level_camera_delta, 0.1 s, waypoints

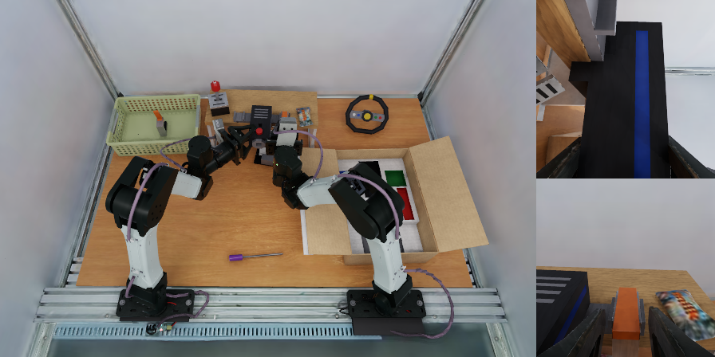R 45 771 633, 4 -3 100, 100 -1 -4, 30. L -48 789 614, 76 0 65, 0 -100 1, 46. Camera 961, 0 86 50, 100 0 0

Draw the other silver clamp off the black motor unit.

R499502501499500499499 L500501499500500501484
